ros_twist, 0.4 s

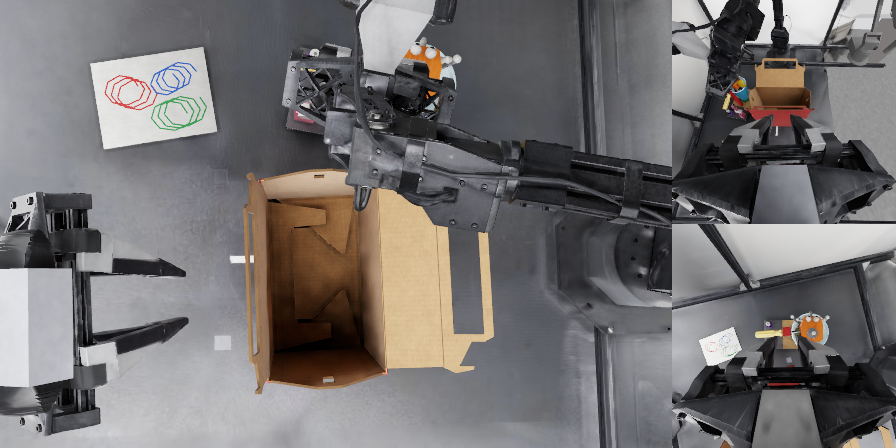R 198 -92 223, 54 -10 -83, -18 -98 0, 31. L -26 81 377, 4 -76 -65, -100 -5 0, 29. Camera 1 -9 867, 6 -7 -100, -2 -100 7

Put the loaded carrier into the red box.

right_twist: {linear: {x: 0.005, y: -0.002, z: -0.017}, angular: {x: 0.01, y: 0.00, z: 0.00}}
right_gripper: {position: 0.032}
left_twist: {linear: {x: 0.000, y: 0.000, z: 0.000}, angular: {x: 0.00, y: 0.00, z: 0.00}}
left_gripper: {position: 0.030}
